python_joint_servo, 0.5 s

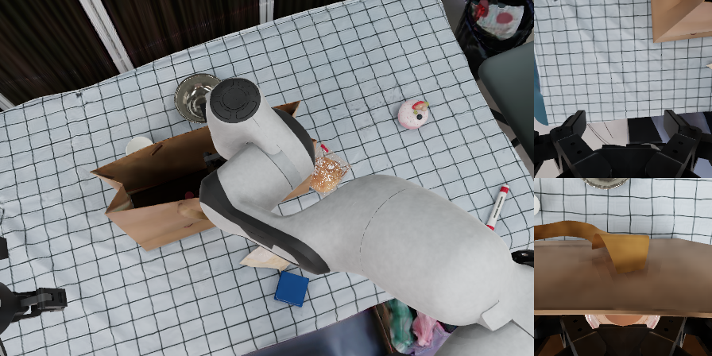R joints 11 16 12 -118 -7 137 -22, 559 -23 175, 7 0 -100, 7 -100 0, 74. L joints 24 -35 -8 -142 -5 107 -25, 356 342 362, 0 -1 -100, -2 -100 1, 85. Camera 252 10 1096, 27 -7 -96, -27 -96 0
right.servo_j([0.196, 0.277, 0.207, -2.060, -0.122, 2.394, -0.379])
right.gripper.move(0.074)
left.servo_j([0.415, -0.608, -0.134, -2.474, -0.087, 1.867, -0.432])
left.gripper.move(0.085)

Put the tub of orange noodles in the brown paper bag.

right.servo_j([0.198, 0.296, 0.207, -2.088, -0.137, 2.458, -0.367])
right.gripper.move(0.062)
